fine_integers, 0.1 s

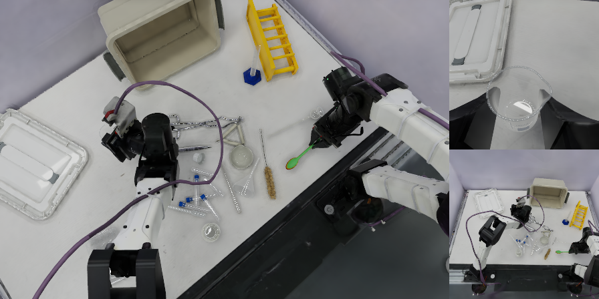R 154 -307 49, 1 5 -100, 100 2 1, 5. L 496 97 95, 88 44 -20, 40 -89 -20, 42. Camera 149 5 791, 19 -15 -97, -64 -77 -1
15440,-30733,4897,-21768,-22195,-691,542,49610,9660,9531,-21330,-2753,-16605,4227

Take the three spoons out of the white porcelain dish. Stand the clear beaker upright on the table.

15057,-30733,4378,-21606,-22198,-679,0,49641,10291,8038,-20263,-5691,-18306,3036
